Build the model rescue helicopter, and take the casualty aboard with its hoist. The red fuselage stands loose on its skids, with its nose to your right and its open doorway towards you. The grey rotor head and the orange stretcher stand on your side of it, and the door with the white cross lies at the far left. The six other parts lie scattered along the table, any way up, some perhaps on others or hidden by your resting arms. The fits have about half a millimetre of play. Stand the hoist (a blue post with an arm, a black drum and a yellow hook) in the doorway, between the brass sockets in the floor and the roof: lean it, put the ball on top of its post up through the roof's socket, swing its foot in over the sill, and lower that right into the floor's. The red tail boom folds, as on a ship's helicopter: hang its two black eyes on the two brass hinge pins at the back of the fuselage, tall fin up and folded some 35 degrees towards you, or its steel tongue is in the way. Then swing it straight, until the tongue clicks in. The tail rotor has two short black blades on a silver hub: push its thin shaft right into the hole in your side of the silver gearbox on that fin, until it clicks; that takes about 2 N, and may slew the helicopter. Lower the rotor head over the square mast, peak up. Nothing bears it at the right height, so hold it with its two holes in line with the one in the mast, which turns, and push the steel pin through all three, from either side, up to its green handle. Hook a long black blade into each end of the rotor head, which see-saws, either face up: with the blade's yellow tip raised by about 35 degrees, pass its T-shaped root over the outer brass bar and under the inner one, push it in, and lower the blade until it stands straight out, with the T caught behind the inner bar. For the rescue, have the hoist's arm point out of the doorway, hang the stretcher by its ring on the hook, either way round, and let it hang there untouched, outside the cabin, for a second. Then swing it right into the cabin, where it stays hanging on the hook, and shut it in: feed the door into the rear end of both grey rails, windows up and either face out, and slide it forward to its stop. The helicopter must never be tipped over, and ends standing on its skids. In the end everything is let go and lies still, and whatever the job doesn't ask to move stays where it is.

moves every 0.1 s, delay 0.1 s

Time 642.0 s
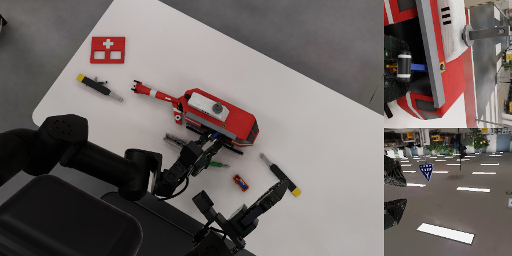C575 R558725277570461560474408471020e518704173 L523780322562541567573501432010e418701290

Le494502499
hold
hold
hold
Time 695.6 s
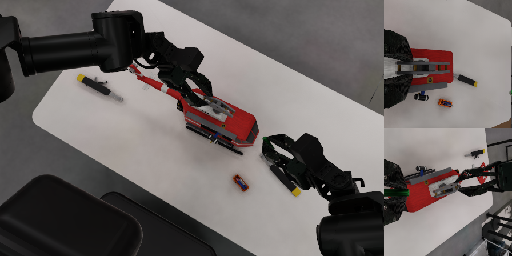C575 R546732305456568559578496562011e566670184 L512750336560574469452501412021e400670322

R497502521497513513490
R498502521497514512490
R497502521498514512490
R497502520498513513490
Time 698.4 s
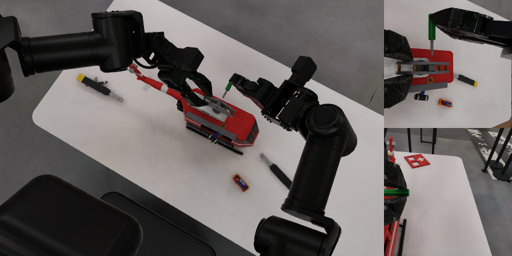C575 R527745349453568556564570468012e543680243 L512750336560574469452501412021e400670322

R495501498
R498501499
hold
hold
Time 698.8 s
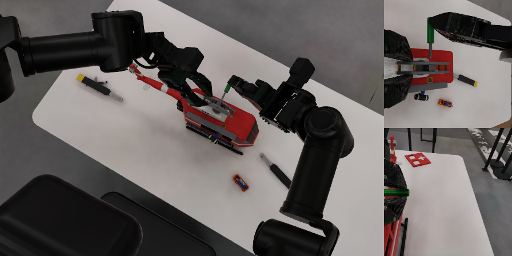C575 R526745349453568556564570468012e543681242 L512750336560574469452501412021e400670322

hold
R499499499499501501490
R498499499
R496500497 L499500500
R495499497
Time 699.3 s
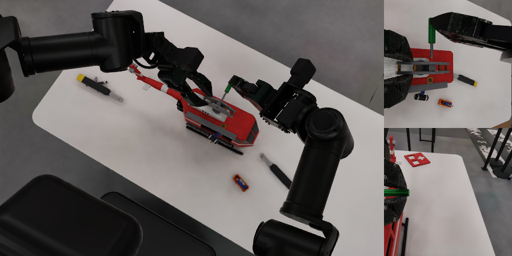C575 R526745348453568556563570467012e543682241 L512750336560574469452501412021e400670322

R496500496
R497500496e506502492
R498501496e507501491
R498502494
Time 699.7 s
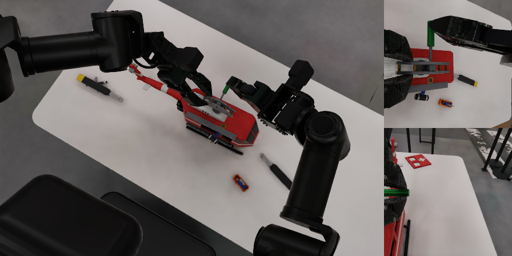C575 R525745347452568556562571467012e543683239 L511750336560574469452502412021e400670323

R498500495
R497501494
R497501494
R496500493
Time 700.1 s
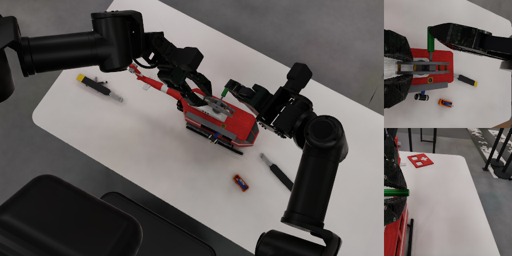C575 R524745345453568556563570467012e544685236 L511750336560574469452502412021e400670323

R497500495
R497500495e505501492
R497500495e505501491
R497501494
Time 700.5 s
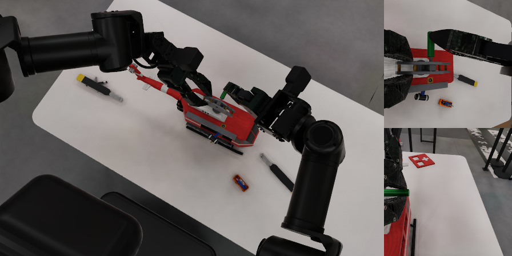C575 R523745343453568556563570467012e545686234 L511750336560574469452502412021e400670323

R497500496
R498500497
R499500498
hold
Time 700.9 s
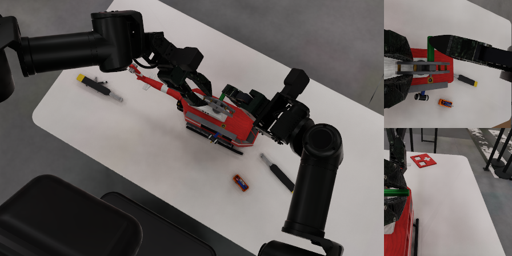C575 R522745342453568556563570467012e545687232 L511750336560574469452502412021e400670322

hold
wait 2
R499500499500500500514
R499500499500500500512
R499501500500500500510
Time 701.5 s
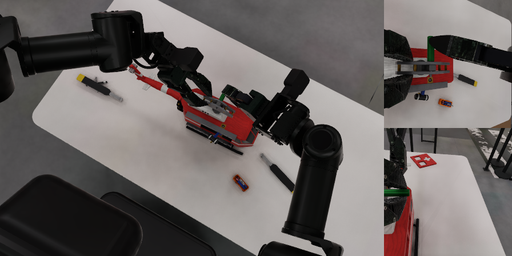C575 R521745341452568556563571467019e545687232 L511750336560574469452502412021e400670322

hold
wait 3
R501498500
R502497498
R505492494 L500500500500500501514
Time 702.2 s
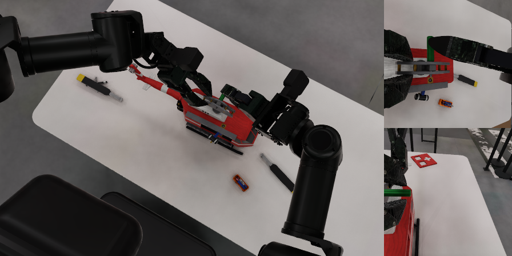C575 R522744342453568556563570467022e545687231 L511750336560574469452502412020e400670323

R509490490 L500500500500500501514
R512486487 L499498501500500500512
R514484484 L499496502500500500505
R512487487 L495490504
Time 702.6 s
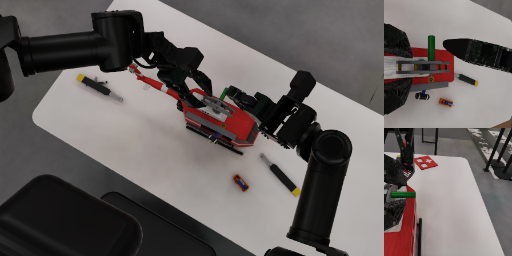C575 R525739337453568556563571467022e547687228 L511750336559574468452501412033e399670323

R509492491 L492484506
R504497495 L491481508
R502500497e506496496 L494482506
R501501498e506496496 L496485504
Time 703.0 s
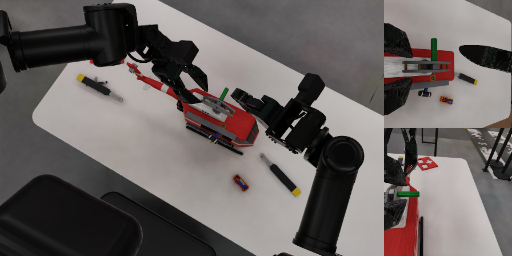C575 R527736335453568556562571467022e549687226 L507744338559574468452500412033e396667324

R502501498 L496488503
L497490503
L498493503
L499493503
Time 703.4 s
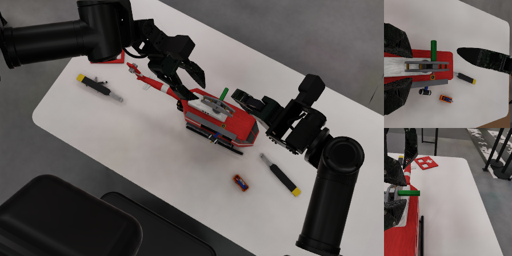C575 R528737335453568556563570467022e550686225 L506741338559574468452501412033e394665324

L498492503
L498491503
L498493503
L499495502
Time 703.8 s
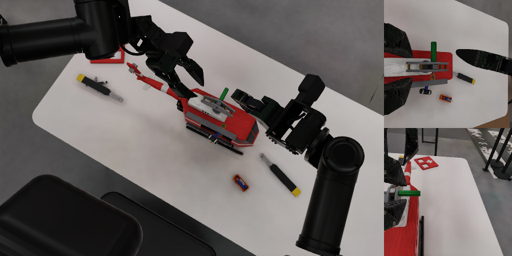C575 R528737335453568556563570467022e550686225 L505739339559574468452501412033e393664325

L500497501
L501498500
L501498501
L501498501
hold
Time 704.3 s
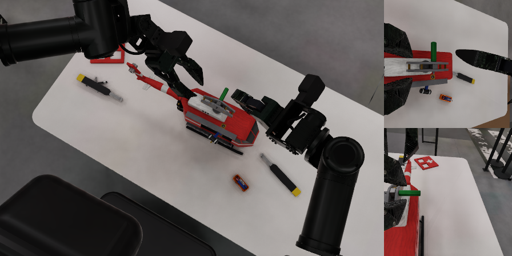C575 R528737335453568556563570467022e550686225 L505738339559574468452501412033e392664325

hold
hold
R503503497501498499500
R506506494501496497500
R513512487502493494506
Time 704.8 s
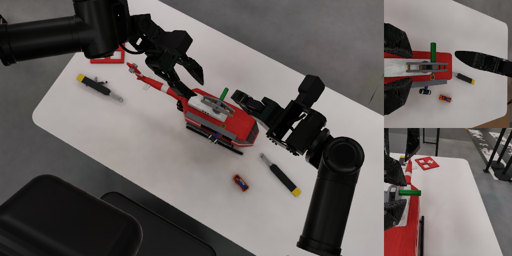C575 R528738333452569555565570469022e551685224 L505738339559574468452501412033e392664325

R517516483504489492506
R522520479504487489510
R522520479504487489507
R522520479504487489509
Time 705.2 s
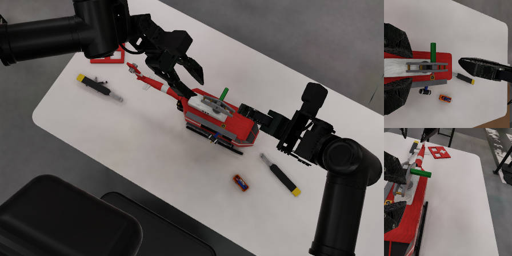C575 R535745326452571552577562486031e556682221 L505738339559574468452501412033e392664325

R522522477504487489506
R522521477505487489509
R522522476504487489507
R522523476504487489508
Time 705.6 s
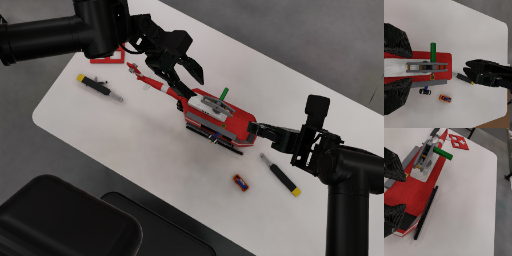C575 R544754317453574548586550506039e561678215 L505738339559574468452501412033e392664325

R522522477504487489506
R521523476504487489505
R520523476504487489500
R520524475503487490500
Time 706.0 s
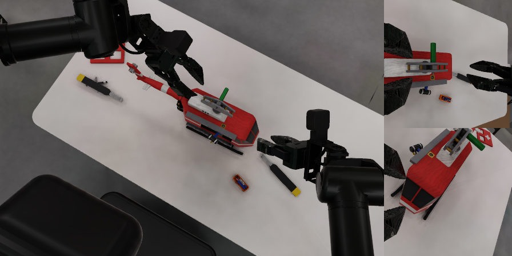C575 R552762309456578545590535527045e564675209 L505738339559574468452501412033e392664325

R521523475503487490500
R522524475504487489500
R521524475504487490500
R520524475503488491500
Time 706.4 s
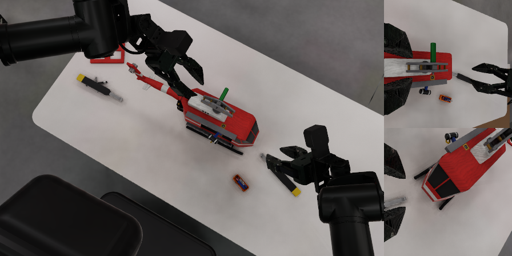C575 R560771301459581542586519547045e565674204 L505738339559574468452501412033e392664325

R519521478503490491500
R514516483502493493500
R511513486501494495500
R509511489501495496500
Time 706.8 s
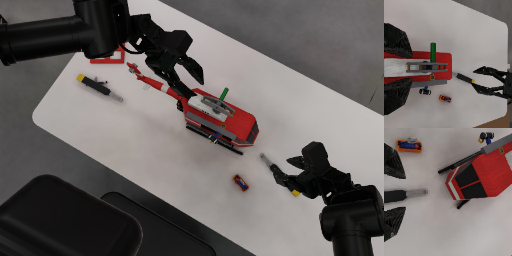C575 R566777294463583541581508558045e565675201 L505738339559574468452501412033e392664325

R509510490501496496500
R508508491501496497500
R507507493501497497500
R505506494500498498500
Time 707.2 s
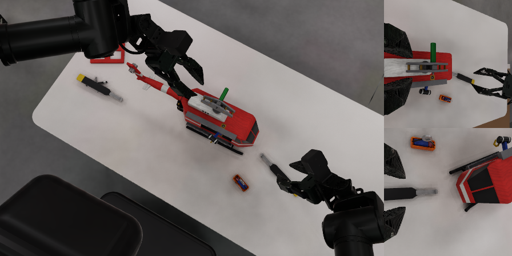C575 R569780291464584540578503563045e565675200 L505738339559574468452501412033e392664325

R504505495501498498500
R505505495501498498500
R506506494500498497500
R505505496500498498500
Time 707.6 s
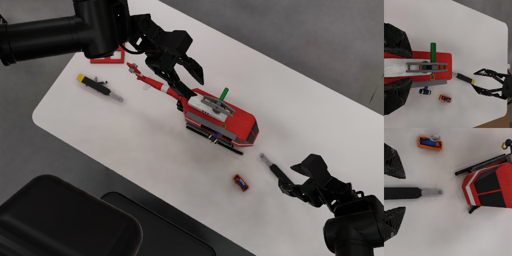C575 R570782289465585540576501565045e565676200 L505738339559574468452501412033e392664325

R503502499
hold
hold
hold
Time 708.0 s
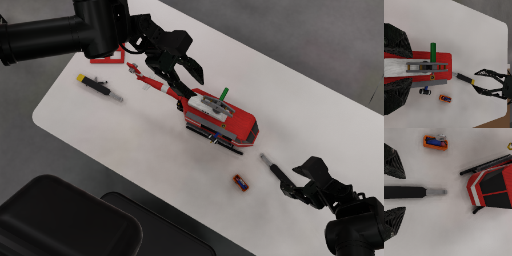C575 R571782289465585540575500566045e564676200 L505738339559574468452501412033e392664325

hold
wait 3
R498504501
R497507503
R493513506
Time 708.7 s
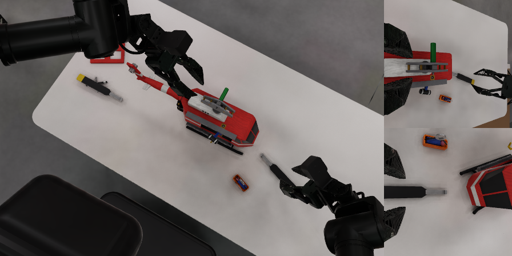C575 R571784289465585540575500566045e564677201 L505738339559574468452501412033e392664325

R492516508
R493513507
R495510506
R496509506
